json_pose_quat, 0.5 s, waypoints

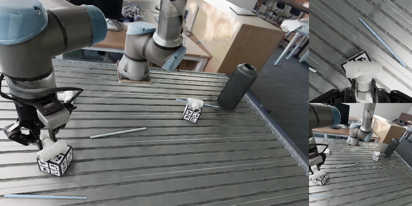R 453 -296 86, 0 0 -100, 58 -81 0, 28. Camera 774 -192 519, -70 32 -64, 22 95 23
{"arm": {"position": [0.453, -0.296, 0.086], "rotation": [0.001, 0.952, 0.306, -0.001], "gripper": 0.028}}

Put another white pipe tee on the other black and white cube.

{"arm": {"position": [0.453, -0.295, 0.083], "rotation": [0.000, 0.951, 0.309, -0.001], "gripper": 0.005}}
